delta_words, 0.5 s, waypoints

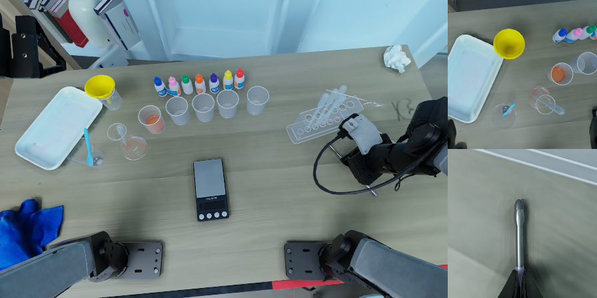R 288 539 165, -20 94 27, 82 1 58, 5. L -281 260 220, 3 90 43, 100 -2 -1, 98. Camera 553, -1 94 34, 100 1 0

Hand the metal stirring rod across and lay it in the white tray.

R left 44 up 47 near 17 tipaway 4 cw 4 tipleft 13 close 5 L right 18 down 5 near 6 tipnear 2 tipright 5
